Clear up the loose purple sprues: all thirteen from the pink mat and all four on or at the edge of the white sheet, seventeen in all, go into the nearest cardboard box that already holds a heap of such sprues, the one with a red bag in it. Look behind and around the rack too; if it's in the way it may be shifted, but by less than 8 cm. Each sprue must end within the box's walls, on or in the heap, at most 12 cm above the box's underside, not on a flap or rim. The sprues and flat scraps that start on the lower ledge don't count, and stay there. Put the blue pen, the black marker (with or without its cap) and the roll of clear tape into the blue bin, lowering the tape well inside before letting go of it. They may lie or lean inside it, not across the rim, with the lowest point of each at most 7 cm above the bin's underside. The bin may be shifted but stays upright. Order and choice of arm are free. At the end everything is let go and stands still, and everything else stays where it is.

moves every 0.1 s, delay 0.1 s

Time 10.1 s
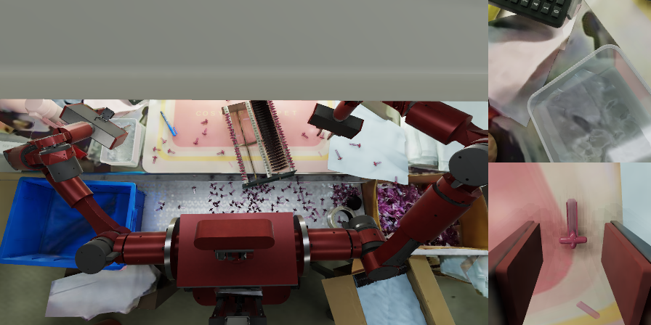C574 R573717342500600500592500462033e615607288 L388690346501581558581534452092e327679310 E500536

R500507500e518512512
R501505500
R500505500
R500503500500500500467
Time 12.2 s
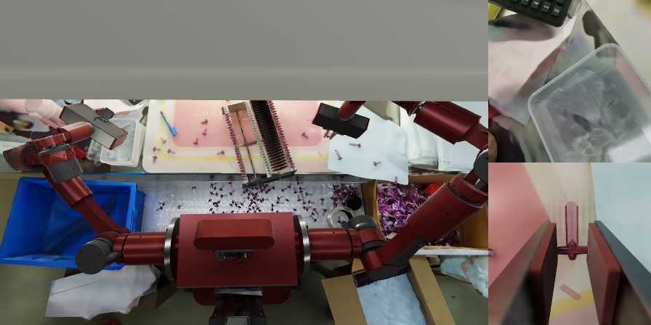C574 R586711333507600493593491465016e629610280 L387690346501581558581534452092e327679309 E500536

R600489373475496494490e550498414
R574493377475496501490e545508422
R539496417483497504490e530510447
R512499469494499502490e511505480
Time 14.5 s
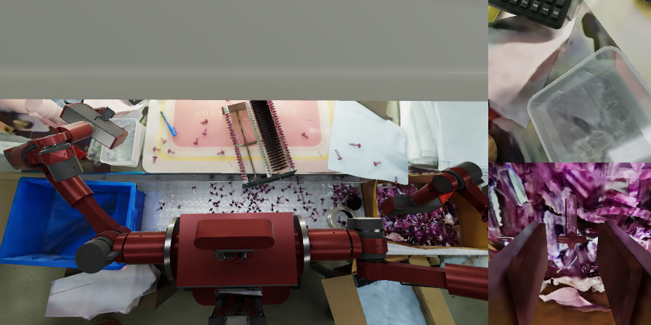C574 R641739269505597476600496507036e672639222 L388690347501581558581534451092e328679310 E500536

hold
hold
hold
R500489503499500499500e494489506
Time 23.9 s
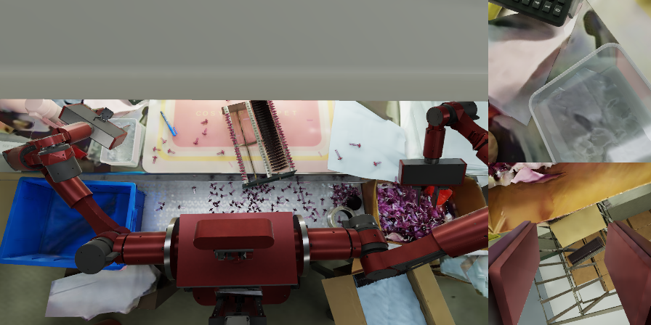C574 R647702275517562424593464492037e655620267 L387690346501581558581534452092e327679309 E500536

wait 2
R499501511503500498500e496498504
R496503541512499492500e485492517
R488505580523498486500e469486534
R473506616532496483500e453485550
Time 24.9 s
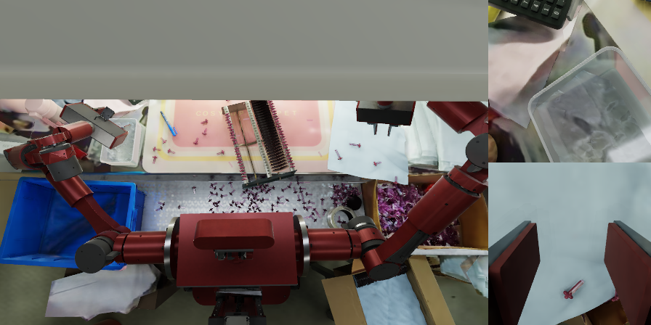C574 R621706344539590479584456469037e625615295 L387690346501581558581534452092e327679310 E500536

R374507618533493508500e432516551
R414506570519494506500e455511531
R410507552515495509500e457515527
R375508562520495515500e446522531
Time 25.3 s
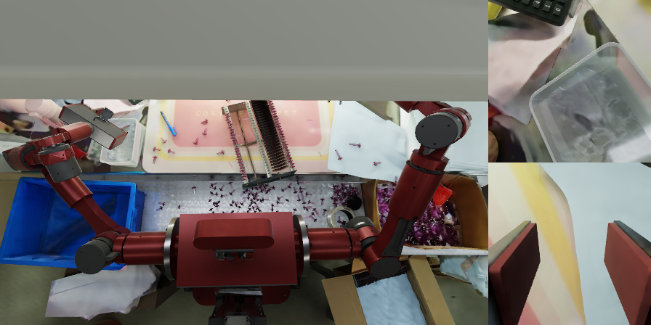C574 R580708379530594514590476463037e605620310 L387690346501581558581534452092e327679309 E500536

R383507547515495515500e450522526
R429506523508497510500e469515514
R473503506503499504500e489505504
R495501501
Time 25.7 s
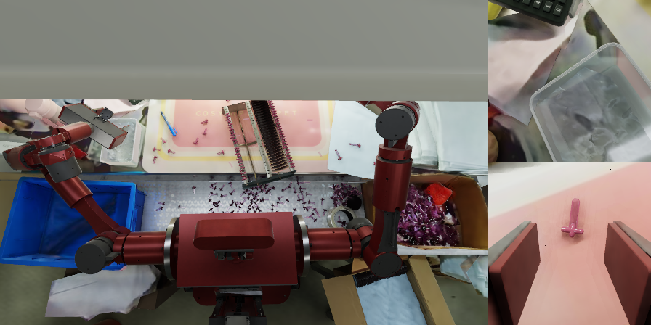C574 R541711393512594532594499466036e588626318 L387690346500581558581534452092e327679309 E500536

hold
hold
hold
R503505501
R506509503
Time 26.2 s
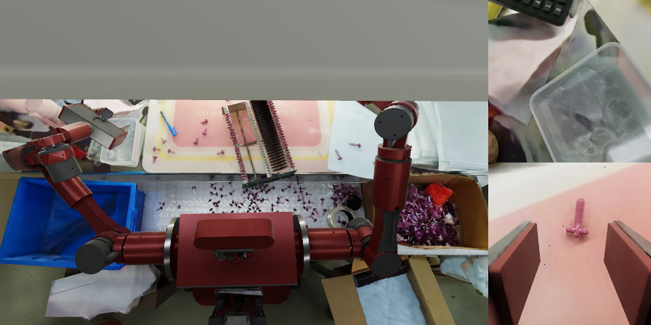C574 R541711394512594532594500466036e588627318 L387690346500581558581534452092e327679309 E500536

R505506503
R504507503
R504510503500500499500
R502507502
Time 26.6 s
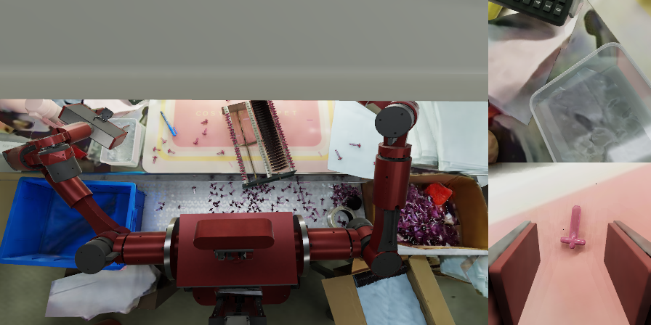C574 R543714395512594532594500466036e589628319 L387690346500581558581534452092e327679309 E500536

R501507502
R501509503
R501507503
R501505502
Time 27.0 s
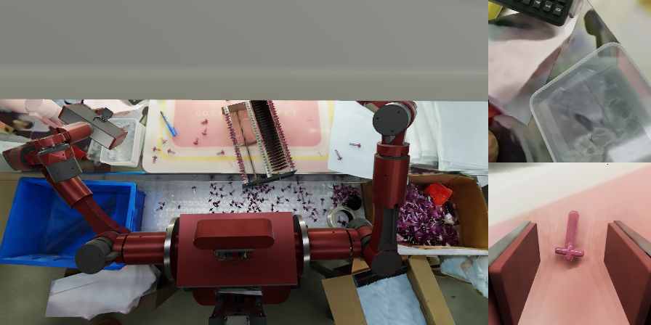C574 R544717396512594532594499466036e589630321 L387690346500581558581534452092e327679309 E500536

R501505501
R501503501500500500464
R500501501500500500464
R500500500500500500484
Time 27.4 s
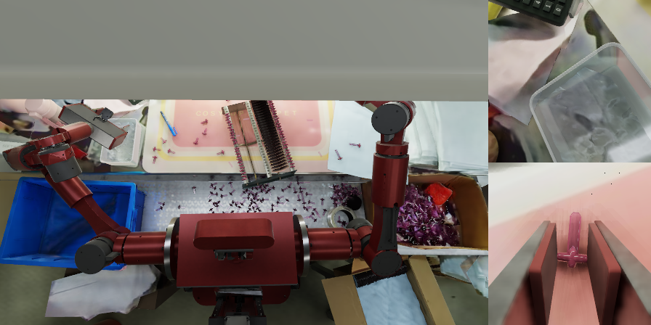C574 R544719397512594532594499466017e589630321 L387690346500581558581534452092e327679309 E500536

R500500500500500500484
R500500500500500500484
R499494498
R498489496
R499489496
R499489496
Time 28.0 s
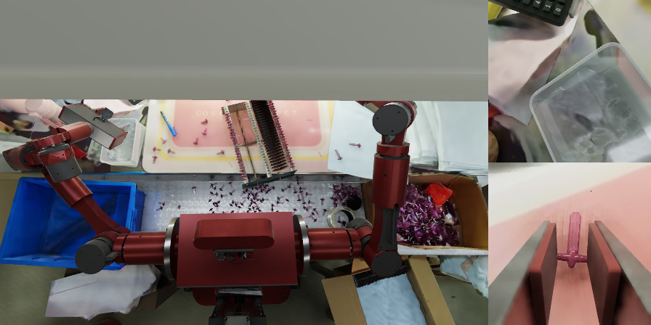C574 R544717396513594533594499465017e589629320 L387690346500581558581534452092e327679309 E500536

R498487496
R498489497
R499495499
hold
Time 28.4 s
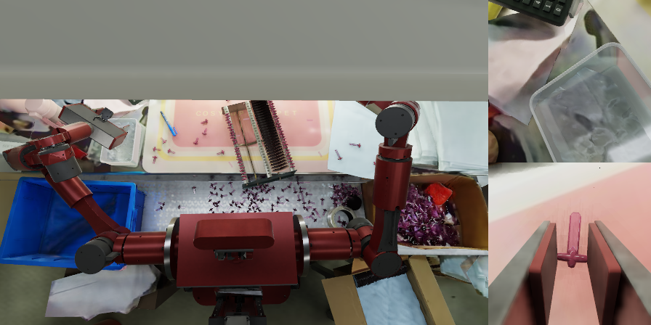C574 R543713395513594532594499466017e589627319 L387690346500581558581534452092e327679309 E500536

hold
hold
R515497496498500498490e507496497
R557490483495502493490e524485486
R606482462490505487490e547473469
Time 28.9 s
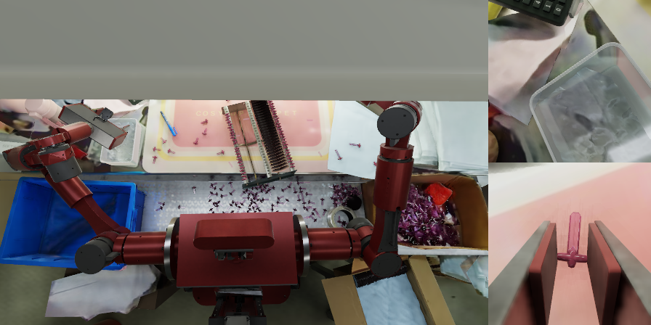C574 R549711393515594530594496466017e593625316 L387690346500581558581534452092e327679309 E500536

R641477433484508486490e565468452
R655479398477511489490e578469435
R588488434486507495490e547484459
R577495417483507500490e549491452
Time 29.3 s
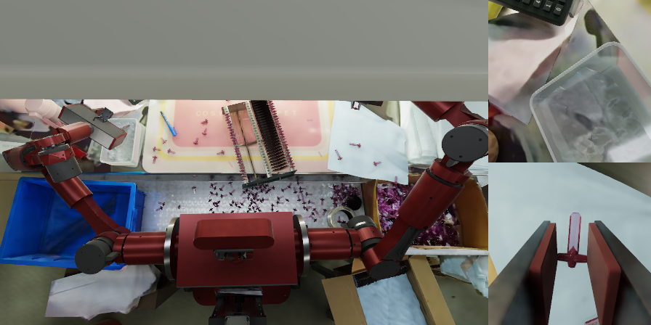C574 R609702361536593502585468459017e622613294 L388690347501581558581534452092e327679310 E500536

R601502357469509505490e573495423
R560502404480507505490e548500448
R535507407481504510490e542509451
R535514364471503518490e557519431
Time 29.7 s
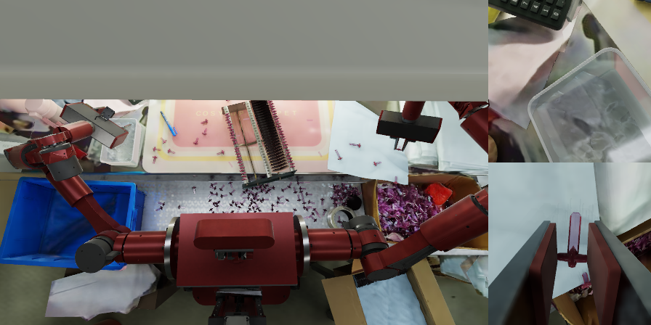C574 R637704320530590469585460464017e641613273 L388690347501581558581534452092e328679311 E500536

R518516369472502522490e555528432
R503513403479500520490e540528450
R498508445488500513490e523519471
R499503480496500505490e508508489
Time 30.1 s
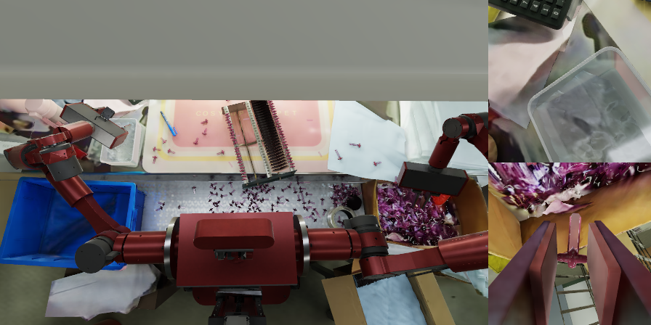C574 R645710271505577436594475476017e661622251 L388690347501581558581534451092e327679310 E500536

R500500497
hold
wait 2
R504519497506494505490e511512485
R508561497520479514490e534542456
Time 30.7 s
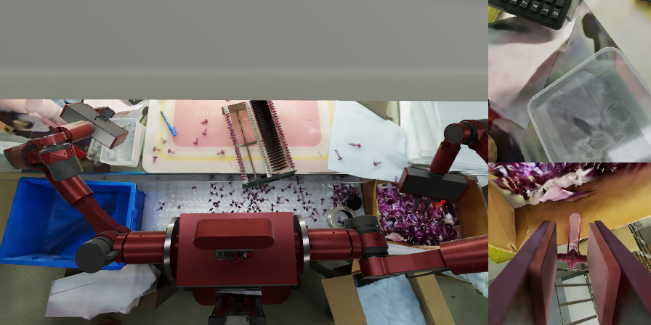C574 R645712270504579439596479479017e666629244 L388690347501581558581534452092e327679310 E500536

R500588508531466519490e546570443
R490569516527471515490e534563459
R492528510512488507490e514530483
R498504503502498501490
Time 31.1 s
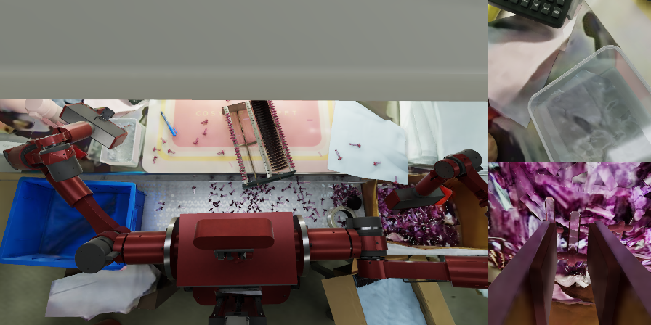C574 R644739272503595468599501512017e677645231 L388690347501581558581534451092e327679310 E500536

hold
hold
hold
hold
R500500500500500500520
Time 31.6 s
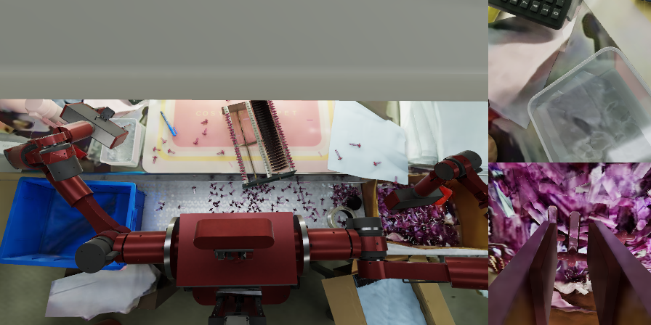C574 R644739273503595469599501513017e678647230 L388690347501581558581534451092e328679310 E500536

R500499500500500500520
R500499500500500500508
hold
hold
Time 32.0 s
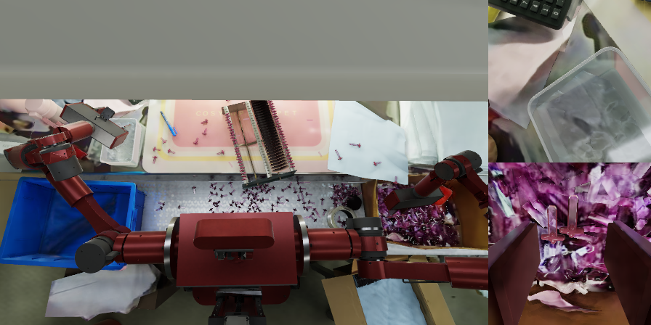C574 R644739273503595469599501513036e677645230 L388690347501581558581534451092e328679310 E500536

hold
R495476496499502496500e493488497
R485434484497505488500e478466494
R484429479497504486500e474463493
R493467488499501493500e486482495
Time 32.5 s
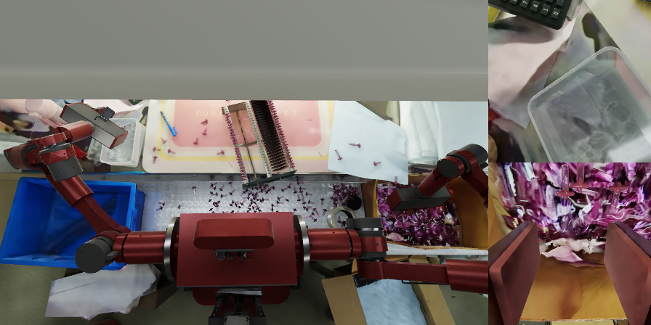C574 R640722269512594467599491508036e673639229 L388690347501581558581534451092e327679310 E500536

R498493498
hold
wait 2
R498498520507503501500e504505503
R493488563522511503500e512516509
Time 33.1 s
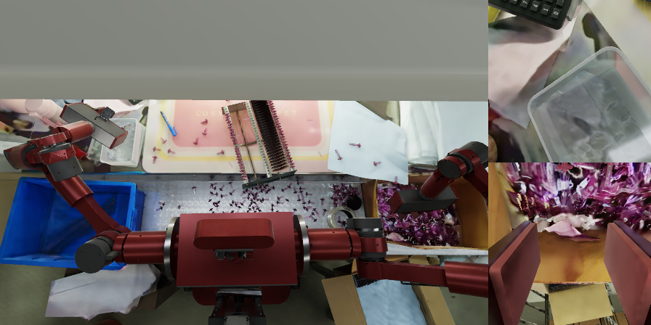C574 R639716270514594470599487506036e671637229 L388690347501581558581534451092e327679310 E500536

R490475589531517507500e517524512
R492474570524514508500e513520509
R497488528510506505500e506509504
R500498505
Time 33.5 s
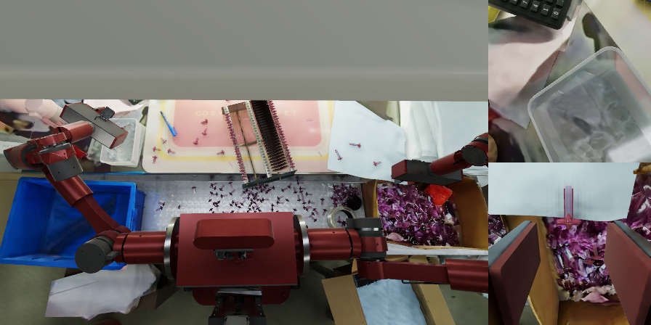C574 R635708296503600500599497485036e675642232 L388690347501581558581534451092e327679310 E500536

hold
hold
hold
R500506499500500500491
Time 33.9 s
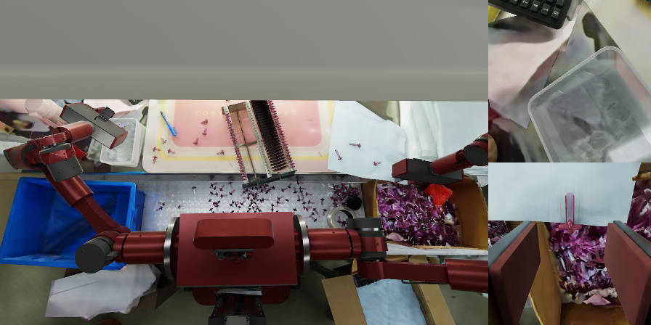C574 R635708297502600500599498484036e675643232 L388690347501581558581534451092e327679310 E500536

R499512499500500499491
R499513499
R500512499
R500507499
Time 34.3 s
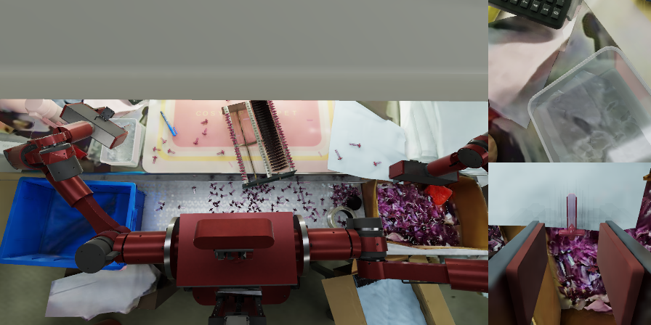C574 R635712297503600501599497484028e676644232 L388690347501581558581534451092e327679310 E500536

R500507500
R500509500
R500508500
R500506500
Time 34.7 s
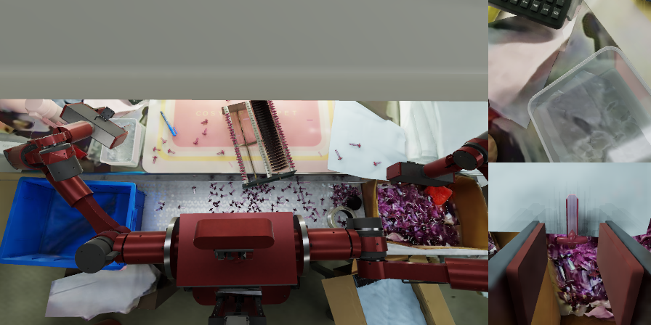C574 R635716297503600501599497484028e677646233 L388690347501581558581534451092e327679310 E500536

R500505500
R500503500499500500485
R500500500499500500485
hold
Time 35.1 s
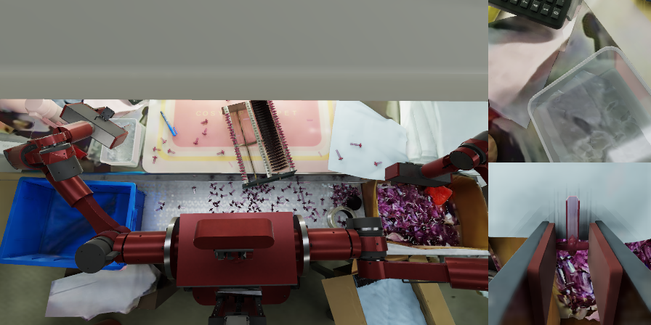C574 R635717297503600500599497485017e677646233 L388690347501581558581534451092e327679310 E500536

hold
hold
R500494500500500500490
R500488500
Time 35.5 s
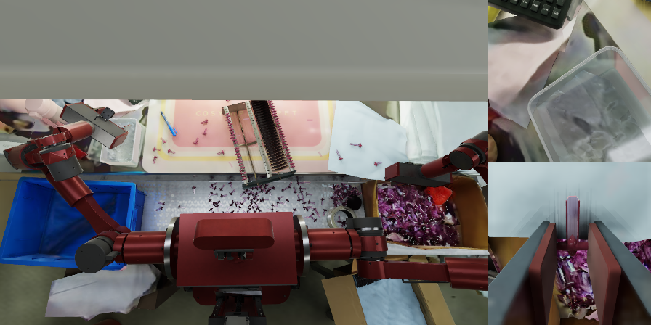C574 R635717297503600500599497484017e677646233 L388690347501581558581534451092e327679310 E500536

R500489500
R500489500
R500487500
R500488500
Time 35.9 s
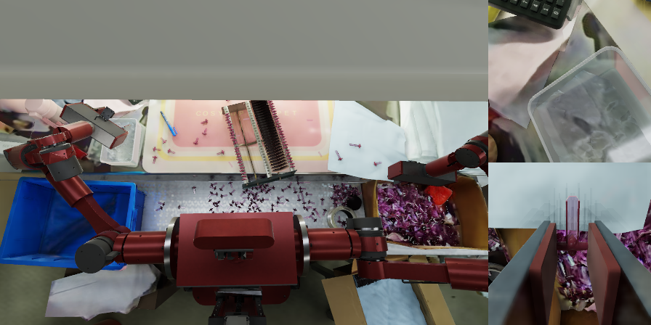C574 R635712297503600500599497484017e676644233 L388690347501581558581534451092e327679310 E500536

R500494500
hold
hold
hold
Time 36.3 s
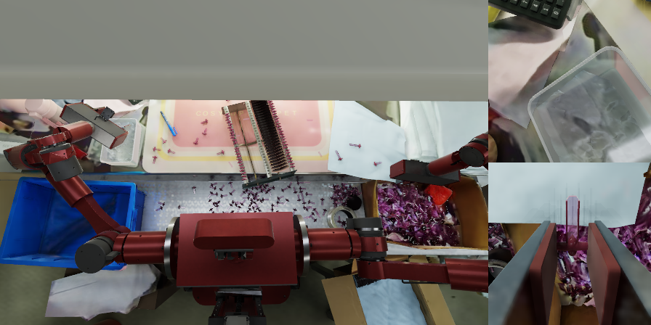C574 R635710297503600500599497484017e676644232 L388690347501581558581534451092e327679310 E500536

R507499492501494495490e501505494
R524496478504482482490e503512483
R538492473505476472490e504517477
R532491481505483476490e503514483
R513495492502494490490e501507493
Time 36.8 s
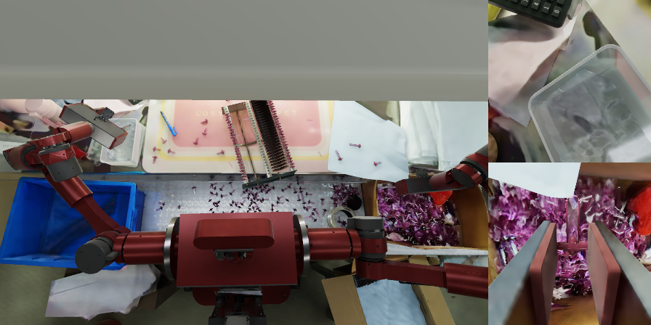C574 R646707289529595509595470508016e677648227 L387690347501581558581534452092e327679310 E500536

hold
hold
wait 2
R509523491492496498490e506510506
R524570465474488495490e518530518
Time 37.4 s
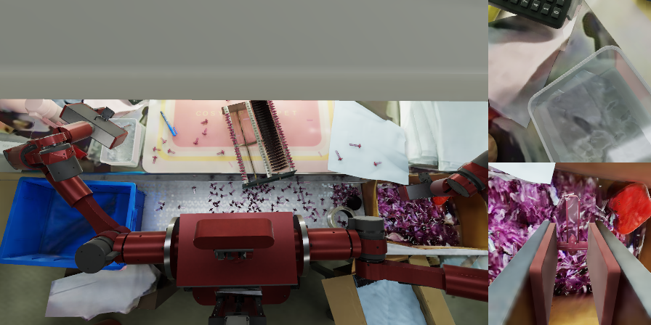C574 R650710286535593508592464515016e679653227 L388690347501581558581534452092e327679310 E500536

R526595438461481495490e523545522
R515573442468483497490e517539516
R504529473487493500490e507517505
R501506494
